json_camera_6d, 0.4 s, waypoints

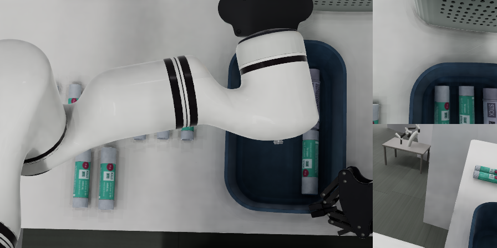R 176 113 818, -74 26 62, -28 -96 6, 2. L 121 -29 836, 14 4 99, 99 2 -14, 30. Camera 903, -12 -18 -98
{"right": {"position": [0.176, 0.113, 0.818], "rotation": [-0.612, 0.130, -0.780, -0.280, -0.958, 0.060], "gripper": 0.002}, "left": {"position": [0.121, -0.029, 0.836], "rotation": [0.021, -0.999, 0.034, 0.990, 0.016, -0.140], "gripper": 0.030}}

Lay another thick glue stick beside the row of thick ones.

{"right": {"position": [0.176, 0.113, 0.818], "rotation": [-0.613, 0.130, -0.779, -0.280, -0.958, 0.060], "gripper": 0.000}, "left": {"position": [0.135, -0.031, 0.852], "rotation": [0.028, -0.999, 0.023, 0.989, 0.024, -0.144], "gripper": 0.029}}
